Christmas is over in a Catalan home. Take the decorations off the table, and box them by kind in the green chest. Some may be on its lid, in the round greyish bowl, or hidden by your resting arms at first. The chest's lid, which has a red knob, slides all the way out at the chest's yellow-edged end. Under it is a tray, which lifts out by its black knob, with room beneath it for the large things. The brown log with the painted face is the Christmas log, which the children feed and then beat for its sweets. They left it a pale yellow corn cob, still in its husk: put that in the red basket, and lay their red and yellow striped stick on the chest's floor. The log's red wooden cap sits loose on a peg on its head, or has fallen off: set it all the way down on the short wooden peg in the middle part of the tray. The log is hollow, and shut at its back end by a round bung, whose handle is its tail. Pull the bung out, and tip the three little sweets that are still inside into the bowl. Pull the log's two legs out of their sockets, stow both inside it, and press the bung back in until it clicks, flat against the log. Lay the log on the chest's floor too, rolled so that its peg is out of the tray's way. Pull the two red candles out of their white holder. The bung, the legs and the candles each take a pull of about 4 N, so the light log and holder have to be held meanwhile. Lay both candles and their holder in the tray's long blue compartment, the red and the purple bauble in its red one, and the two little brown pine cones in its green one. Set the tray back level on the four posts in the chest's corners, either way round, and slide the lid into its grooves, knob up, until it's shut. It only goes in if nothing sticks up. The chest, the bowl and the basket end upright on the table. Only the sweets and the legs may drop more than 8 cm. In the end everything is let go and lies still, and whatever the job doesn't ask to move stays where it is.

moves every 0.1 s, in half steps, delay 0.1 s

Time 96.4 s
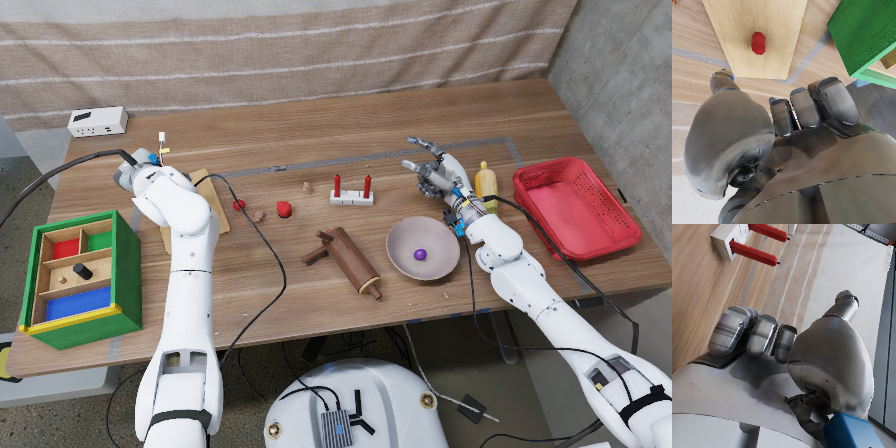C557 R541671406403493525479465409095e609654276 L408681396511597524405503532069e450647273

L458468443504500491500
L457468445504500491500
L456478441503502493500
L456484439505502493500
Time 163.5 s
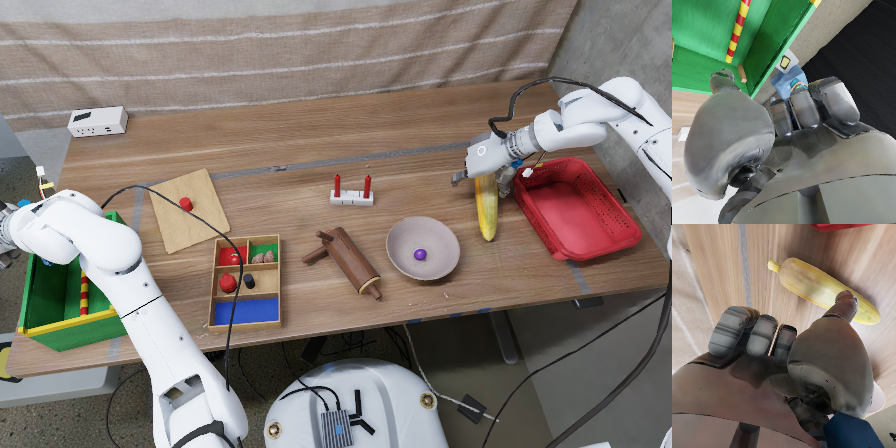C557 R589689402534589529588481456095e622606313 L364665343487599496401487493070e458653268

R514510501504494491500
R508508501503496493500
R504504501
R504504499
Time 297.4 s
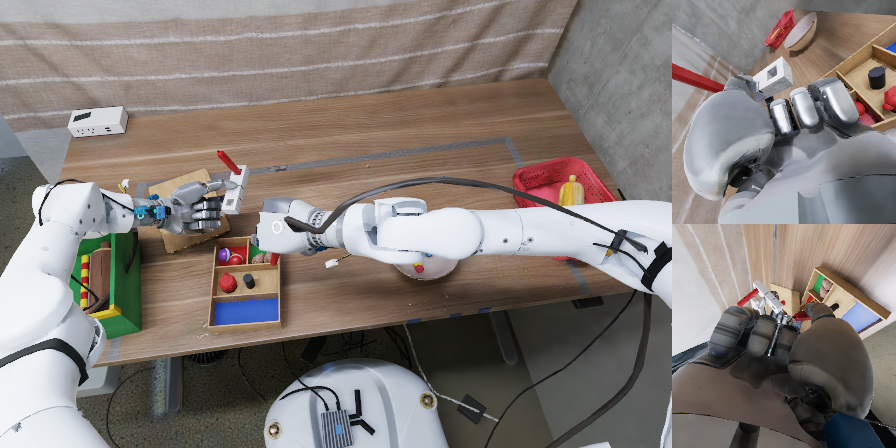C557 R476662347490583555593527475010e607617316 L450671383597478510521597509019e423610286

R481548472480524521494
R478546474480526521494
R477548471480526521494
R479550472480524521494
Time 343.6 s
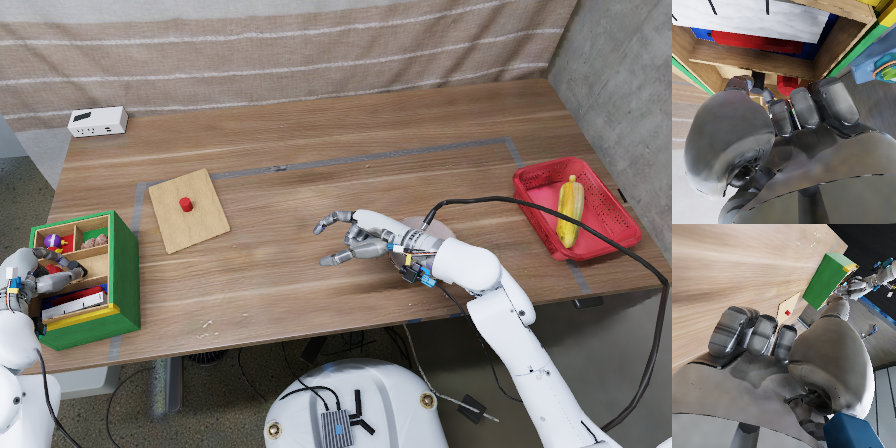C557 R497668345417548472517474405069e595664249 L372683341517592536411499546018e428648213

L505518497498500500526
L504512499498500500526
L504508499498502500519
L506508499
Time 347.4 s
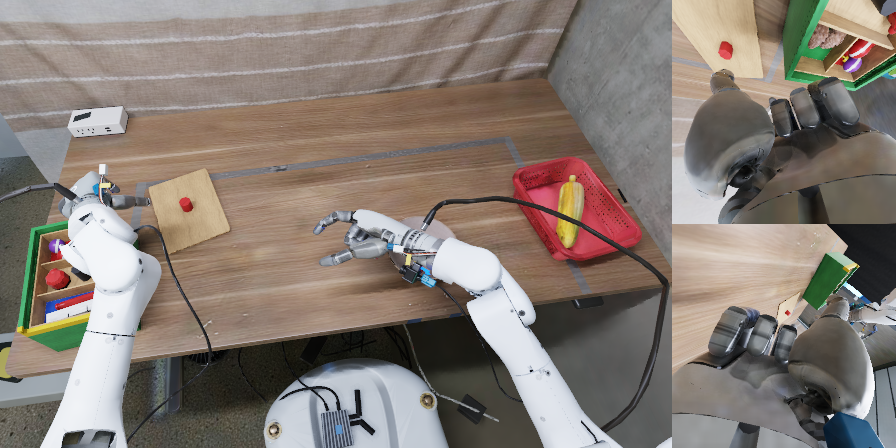C557 R497668345417548472517474405069e595664249 L395675378512595528407500537069e426645250

L527522540498498502500
L526528548
L542538559496498499500
L528524538
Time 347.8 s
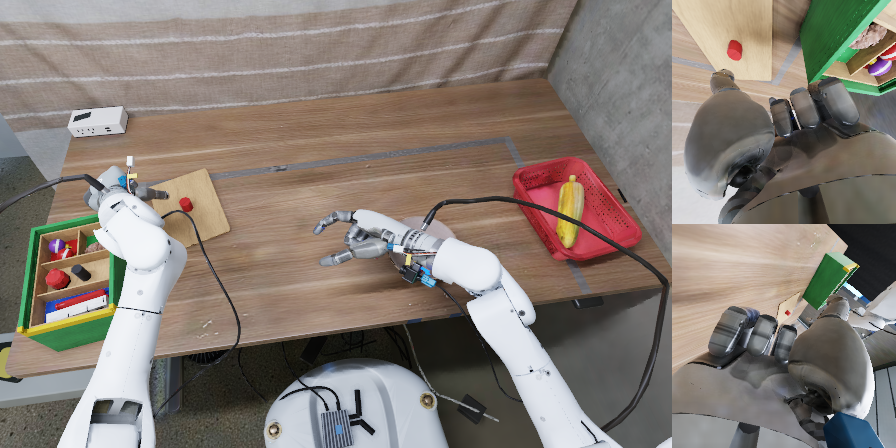C557 R497668345417548472517474405069e595664249 L400681386511596527406500535069e432646259

L524520535
L517524538500496502500
L528530538
L522524533
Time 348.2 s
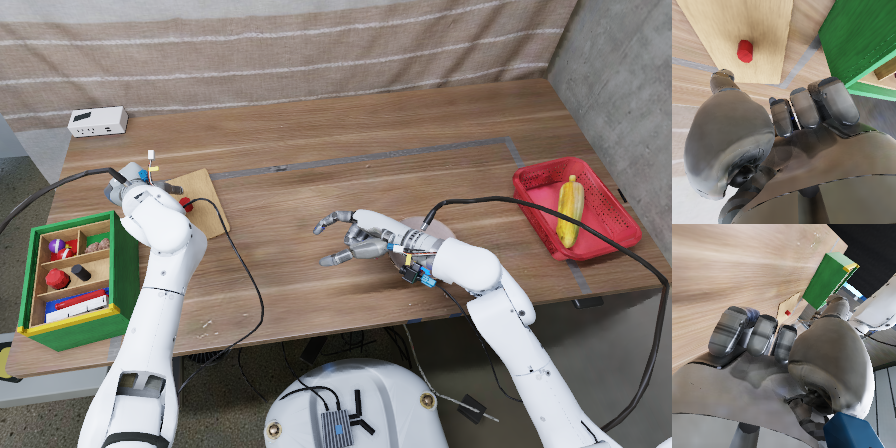C557 R497668345417548472517474405069e595664249 L405686393510596526406501533069e437645267

L518518526500500502500
L512510514
L512506514
L508506514
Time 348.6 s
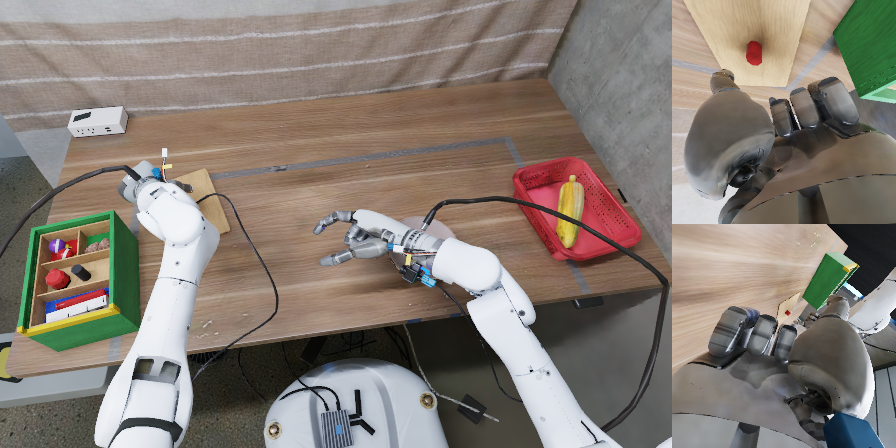C557 R497668345417548472517474405069e595664249 L407690397509596525406500533069e441645271

L512508514498500500500
L512508514
L512506514
L512508514
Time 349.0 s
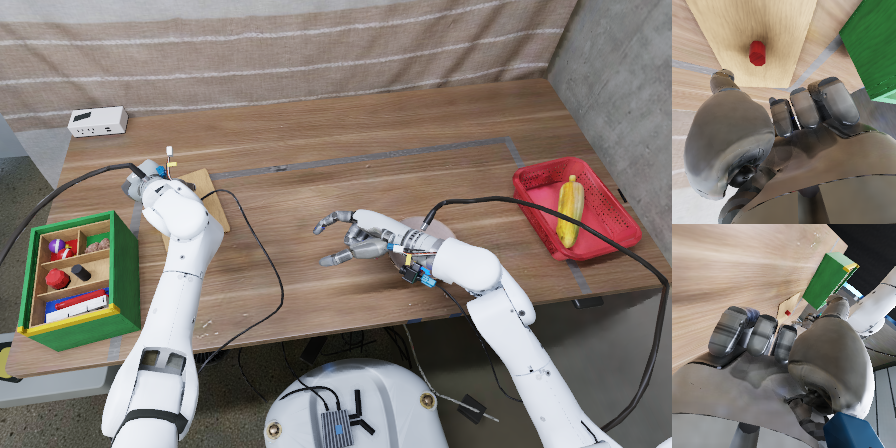C557 R497668345417548472517474405069e595664249 L408692399509597524405501533069e443644274

L510506512
L507502507
L505498505
L504498503
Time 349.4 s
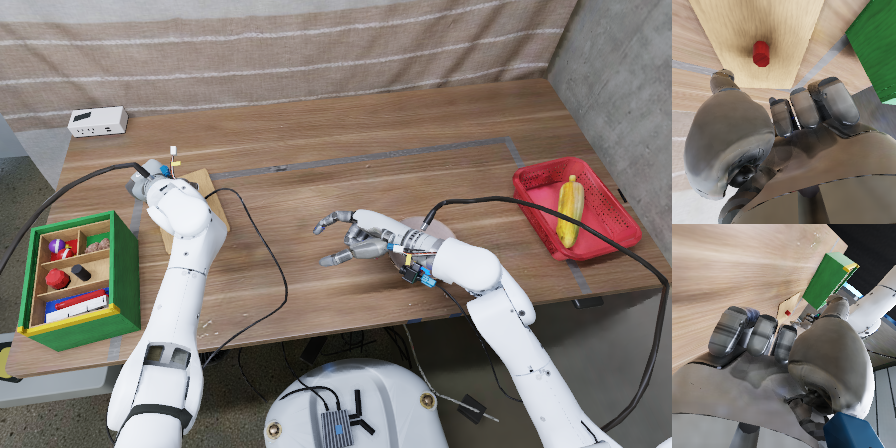C557 R497668345417548472517474405069e595664249 L409693401509597524405501533069e444643275

L504498503
L504498503
L504498503
L504498503
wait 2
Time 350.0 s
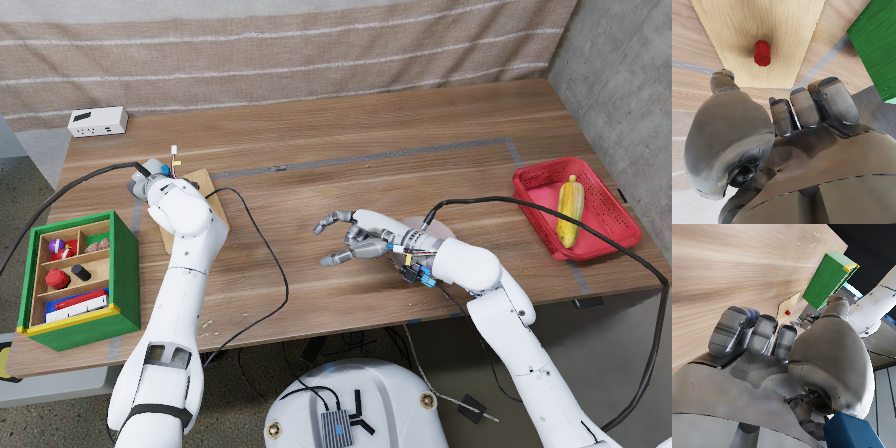C557 R497668345417548472517474405070e595664249 L409693401509596525406501533069e444643276

hold
hold
L500518492500498500481
L497534485502498502481
L498548479500498500494
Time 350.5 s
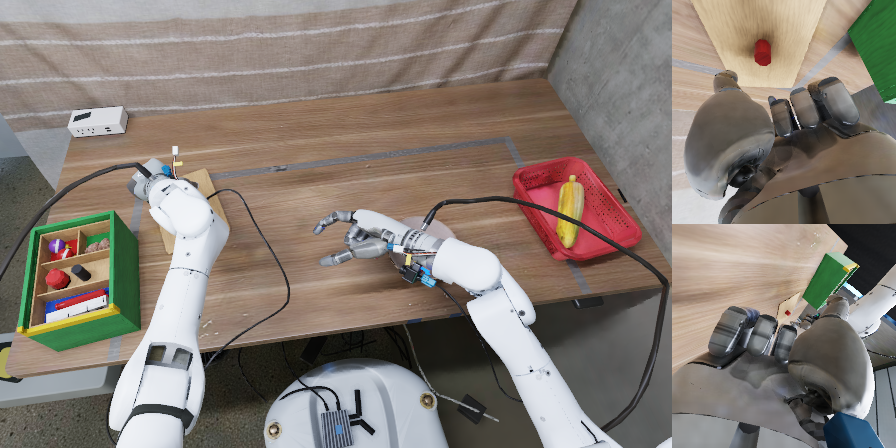C557 R497668345417548472517474405070e595664249 L409694401508596526405500533056e445644275

L495546481
L494536487
L494528491
L496524491
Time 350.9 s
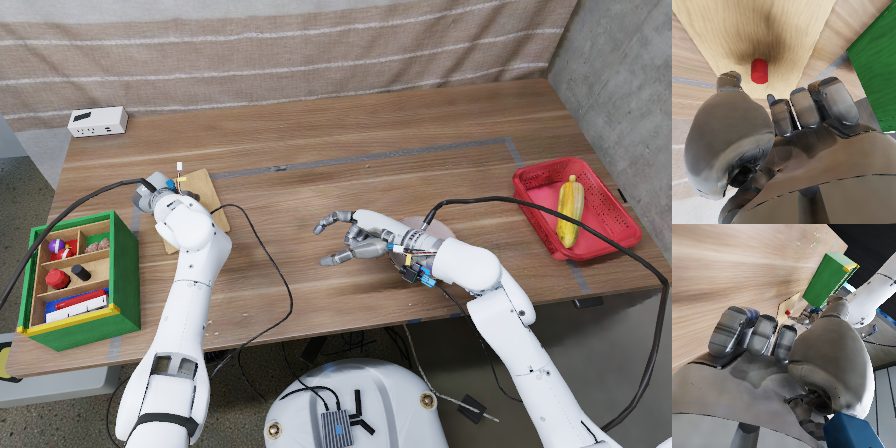C557 R497668345417548472517474405070e595664249 L409701399508596526405500532051e446646273

L498520491
L497518493
L497518495
L496518497
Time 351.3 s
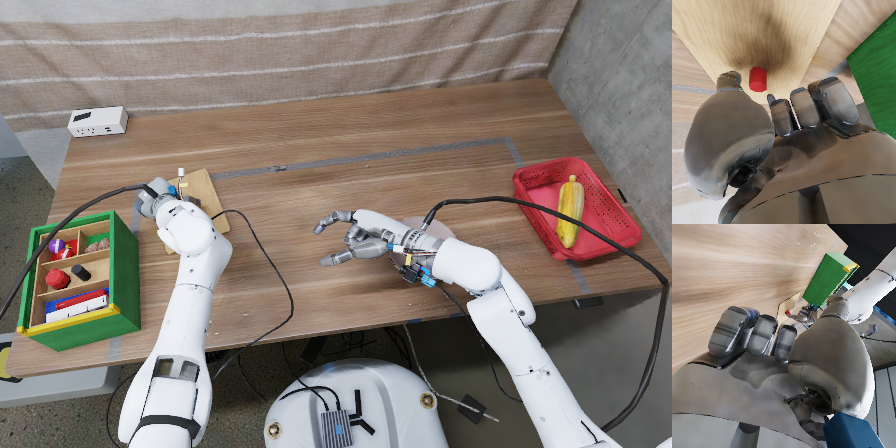C557 R497668345417548472517474405070e595664249 L409704398508596526405500532051e447647272

L496516497
L496510497500500500460
L496502499500500500460
L498502498500500500476
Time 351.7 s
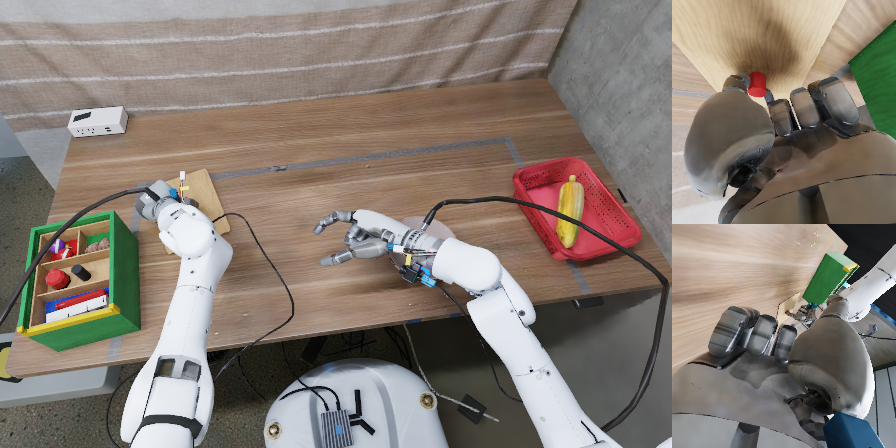C557 R497668345417548472517474405070e595664249 L409707398508596526405500532025e448647273

L496502497500500500479
L496502497500498500479
L496502497500498500479
hold
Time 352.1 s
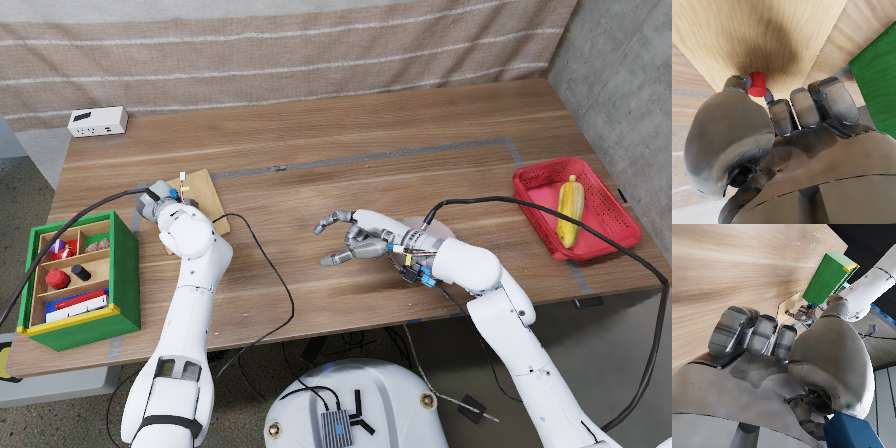C557 R497668345417548472517474405070e595664249 L409707398508596526405499532024e448647272

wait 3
L498494498
L500488498
L500460502
L501436504
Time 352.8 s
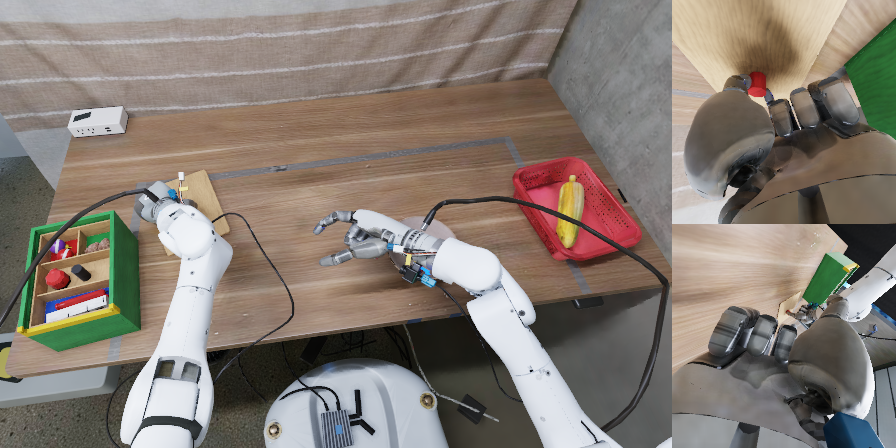C557 R497668345417548472517474405070e595664249 L409706397509596525405500531024e447647272

L500410508
L504400509
L504414511
L504434511
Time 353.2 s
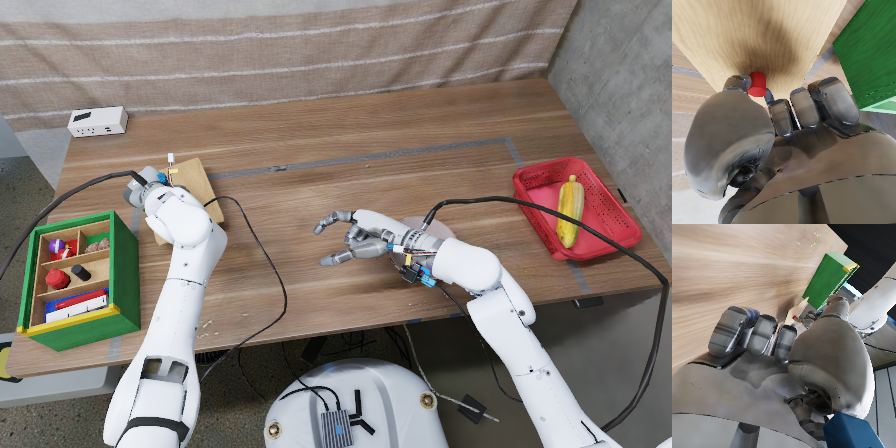C557 R497668345417548472517474405070e595664249 L408691396509596525405500531024e443646272

L505466507
L503482505
L504494503
L502494502
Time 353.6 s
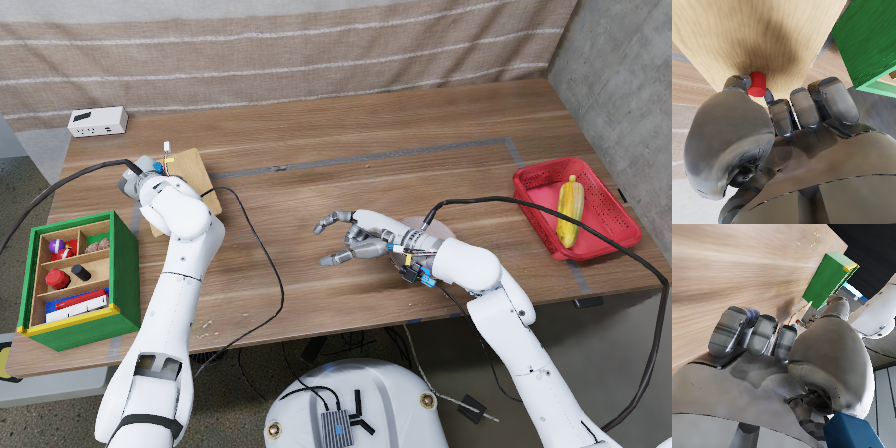C557 R497668345417548472517474405070e595664249 L409686397508596525405500531024e441644272

L502494502
L501494504
L502496502
hold
hold
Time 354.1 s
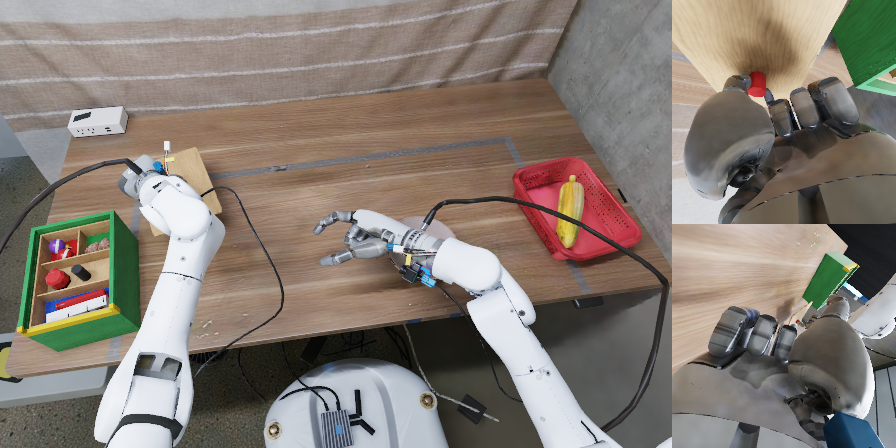C557 R497668345417548472517474405070e595664249 L409685397508596526405500531024e441644272

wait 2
L500478490
L498458477
L496430457
L499418441
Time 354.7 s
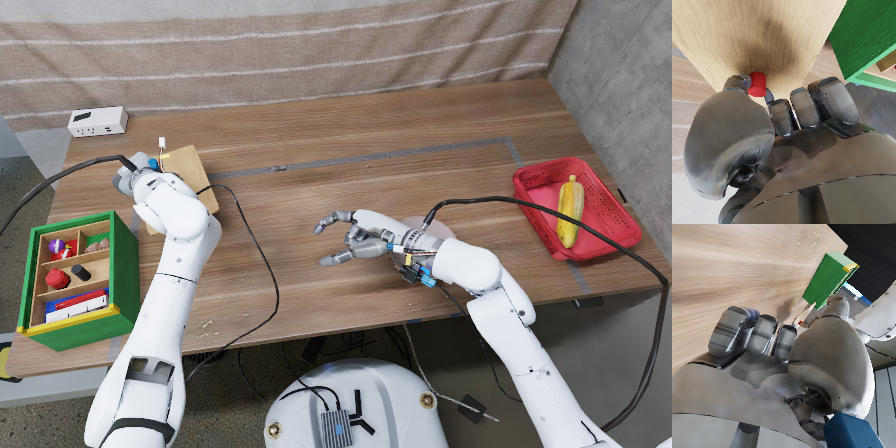C557 R497668345417548472517474405070e595664249 L409679394508596525405500531024e437644270

L498440435
L499474431500502502490
L498496424e492528435
L495498452e512530459
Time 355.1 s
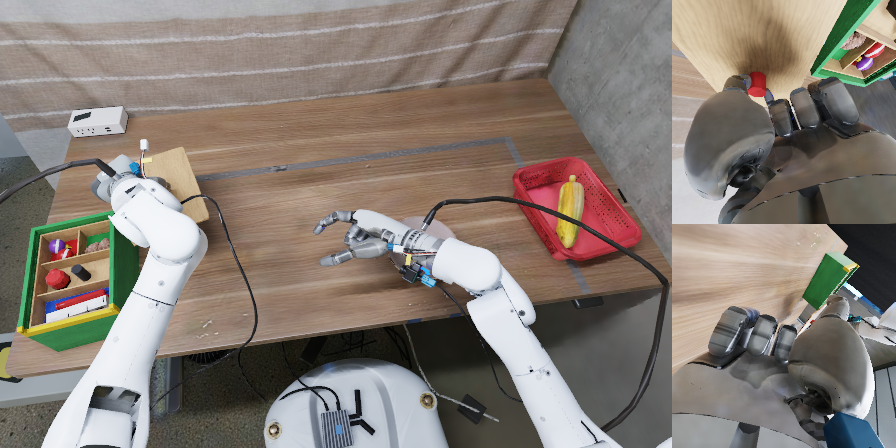C557 R497668345417548472517474405070e595664249 L408669381507597525405499532024e429643261

L497506453
L494504436
L488500422
L492502446e513526450
